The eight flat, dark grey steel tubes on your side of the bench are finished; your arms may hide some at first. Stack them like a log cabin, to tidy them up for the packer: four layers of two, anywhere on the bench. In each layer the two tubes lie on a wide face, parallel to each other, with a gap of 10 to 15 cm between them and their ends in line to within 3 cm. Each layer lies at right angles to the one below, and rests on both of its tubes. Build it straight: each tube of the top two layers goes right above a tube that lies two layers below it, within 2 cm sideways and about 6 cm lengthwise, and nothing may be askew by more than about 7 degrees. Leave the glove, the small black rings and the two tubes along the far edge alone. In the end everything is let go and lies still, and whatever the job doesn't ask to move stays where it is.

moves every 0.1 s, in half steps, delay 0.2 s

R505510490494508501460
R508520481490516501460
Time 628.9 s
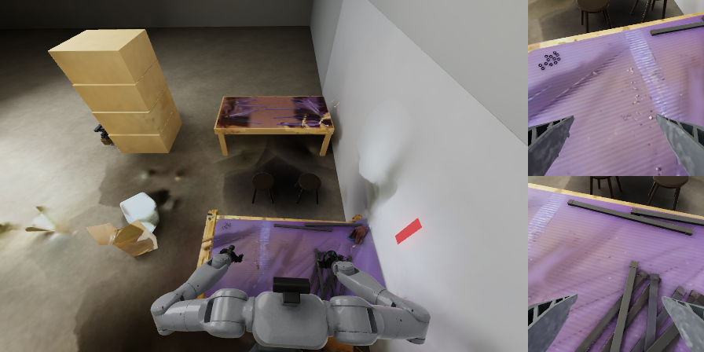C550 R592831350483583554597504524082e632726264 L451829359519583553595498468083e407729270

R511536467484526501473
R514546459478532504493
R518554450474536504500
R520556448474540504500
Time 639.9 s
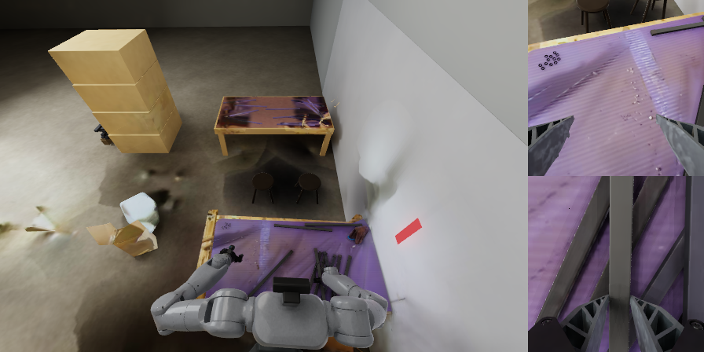C550 R593877324500600506600500500019e611751276 L451829359519583553595498468083e407729270

R408474592502550502490
R371486585502552504490
R361490568502552504490
R359496522500548504490
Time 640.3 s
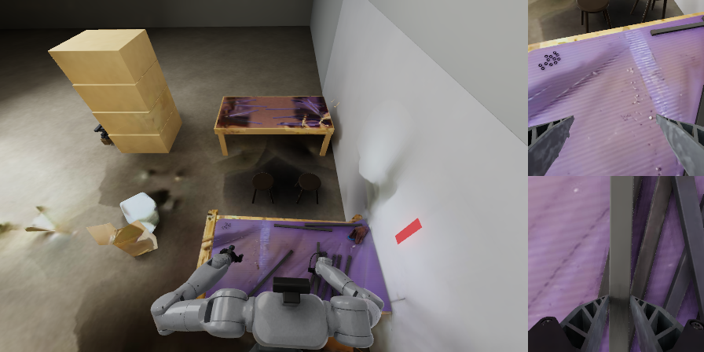C550 R585871334504600506597498478019e608753278 L451829359519583553595498468083e407729270

R361498494500544504490
R363508446500536504490
R364514417498532504490
R376524388496526504490
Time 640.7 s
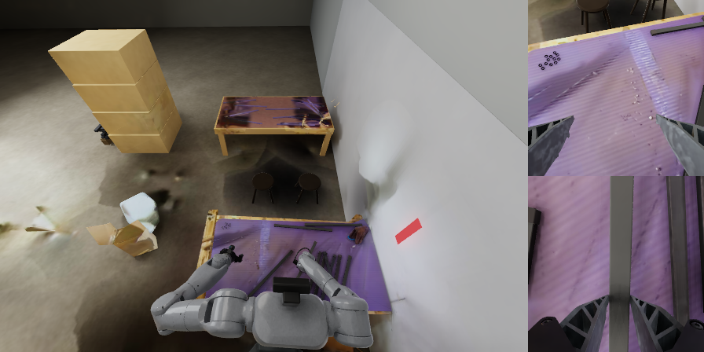C550 R561869342506600506584498445019e590762281 L451829359519583553595498468083e407729270

R387528379498520504490
R416526393498512504490
R438520415496506504490
R470510460
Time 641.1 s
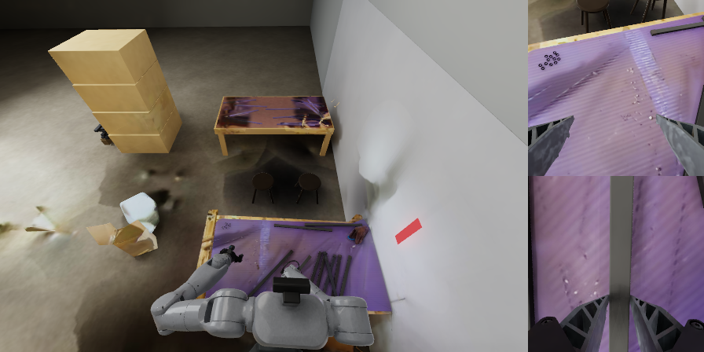C550 R536874322506600506571500429019e578766270 L451829359519583553595498468083e407729270

R486504483
hold
hold
hold
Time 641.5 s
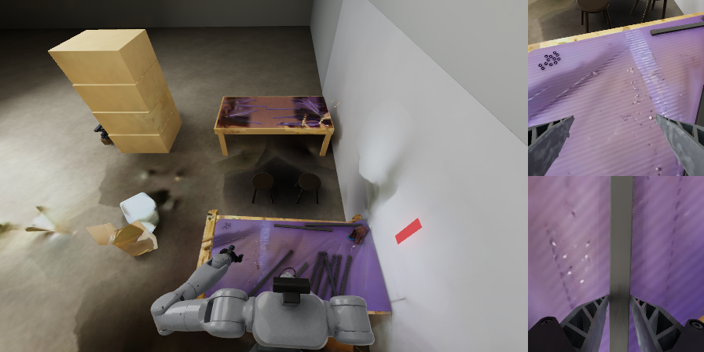C550 R531875314505600504569500428019e575767266 L451829359519583553595498468083e407729270

R498514498
R498530498
R500534498
R498530502
R496518502
R496508502
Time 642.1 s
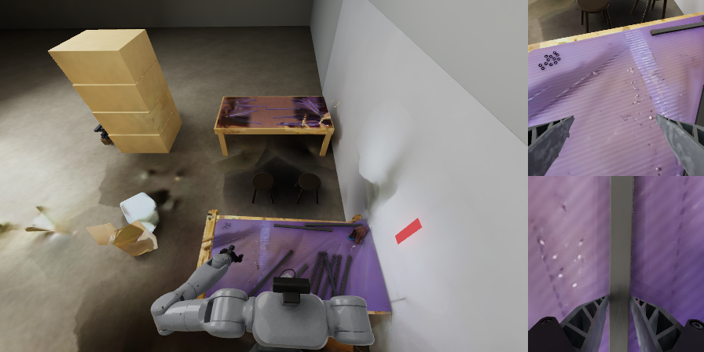C550 R531881314505600504569500428019e572767268 L451829359519583553595498468083e407729270

R496502502502500500523
R498500502502500500523
R498500500500500500519
hold
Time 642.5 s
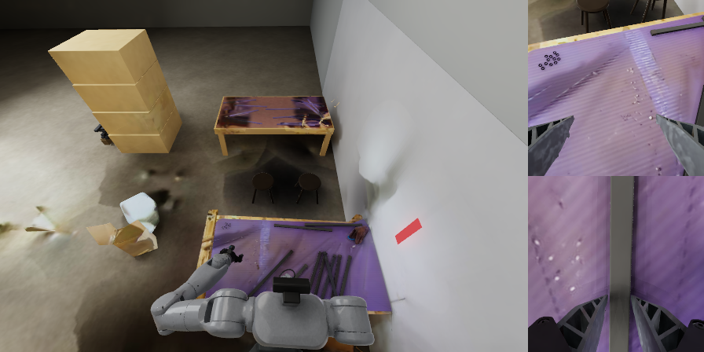C550 R531883314505600505569500428030e570767269 L451829359519583553595498468083e407729270

hold
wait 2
R500488498
R500474500
R504452500
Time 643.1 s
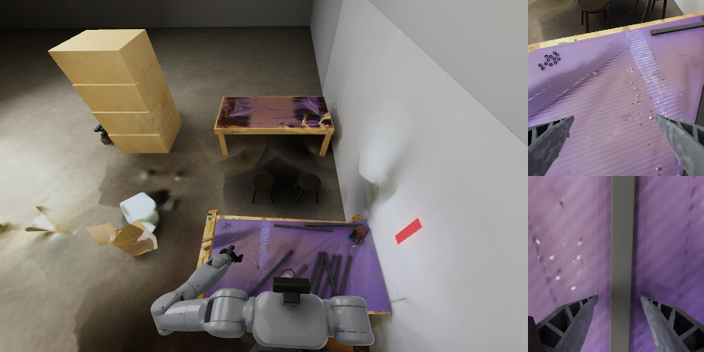C550 R530882314505600505569500428041e570767268 L451829359519583553595498468083e407729270

R512438499
R549444510508490495500
R586456521513482491500
R618476522513478487500
